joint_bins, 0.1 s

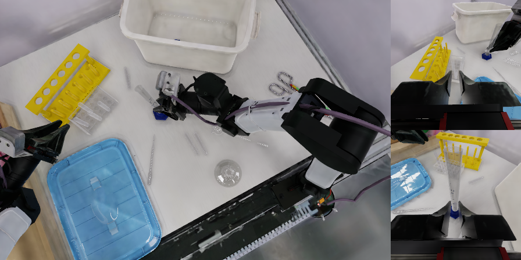R joints 27 109 43 50 -25 -5, 386 -29 70, 59 77 -25, 79 -61 -3, 19. L joints 8 106 47 48 62 10, 435 216 121, 58 -81 -10, -81 -58 2, 23. Camera 141 -27 741, 19 -9 -98, -47 -88 -1

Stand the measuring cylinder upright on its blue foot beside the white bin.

128 134 129 136 127 129 0 128 128 128 128 128 128 72
